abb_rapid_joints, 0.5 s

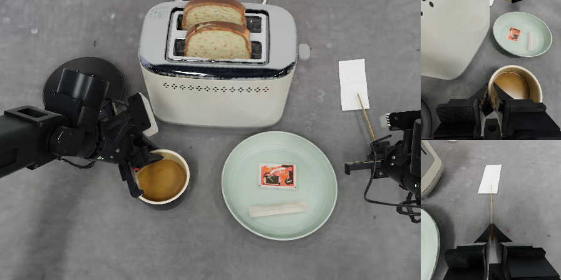R joints 1 84 24 13 -3 -4, 327 -281 20, 66 8 -75, 12 -99 0, 1. L joints -21 92 47 -17 28 43, 297 109 54, 21 -58 -79, -93 -36 1, 10. Camera -4 1 703, 45 2 -89, 2 -100 -1
T_ROB_R: MoveAbsJ [1.1,84.1,23.5,13.4,-2.9,-3.7], vmax, fine, tool0;
T_ROB_R: g_MoveTo 1.2;
T_ROB_L: MoveAbsJ [-20.8,92.4,46.9,-16.5,27.5,42.5], vmax, fine, tool0;
T_ROB_L: g_MoveTo 10.2;

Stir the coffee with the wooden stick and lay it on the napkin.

T_ROB_R: MoveAbsJ [0.8,86.3,23.0,16.5,-3.1,-4.0], vmax, fine, tool0;
T_ROB_R: g_MoveTo 0.0;
T_ROB_L: g_MoveTo 0.0;
